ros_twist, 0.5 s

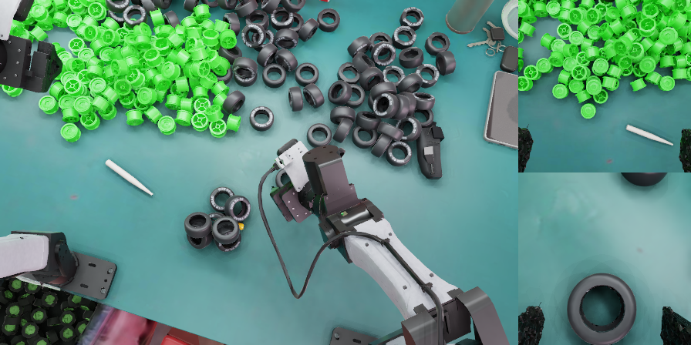R 272 -67 44, 39 47 -79, 80 -60 3, 75. L 273 354 299, 46 0 -89, 0 -100 0, 94. Camera 9 -75 936, 28 8 -96, 27 -96 0

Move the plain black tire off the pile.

right_twist: {linear: {x: -0.041, y: 0.011, z: 0.017}, angular: {x: -0.16, y: -0.24, z: 0.60}}
right_gripper: {position: 0.070}
left_twist: {linear: {x: 0.000, y: 0.000, z: 0.000}, angular: {x: 0.00, y: 0.00, z: 0.00}}
left_gripper: {position: 0.094}
